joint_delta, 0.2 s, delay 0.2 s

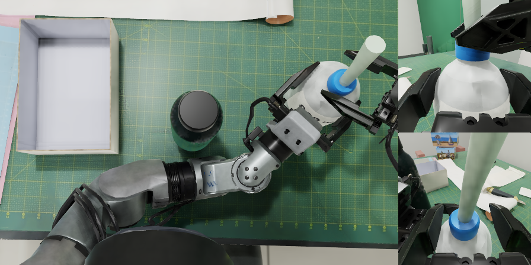R joints -15 -72 -3 10 61 1 68, 295 -213 188, 50 83 -23, 86 -52 -1, 57. L joints -62 -8 -80 33 -40 -20 38, 288 -219 145, 72 -68 14, -69 -73 0, 75. Camera 149 2 784, 10 -4 -99, 3 -100 5

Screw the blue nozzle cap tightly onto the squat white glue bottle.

R364561570665461456678501 L498504501490495514507487
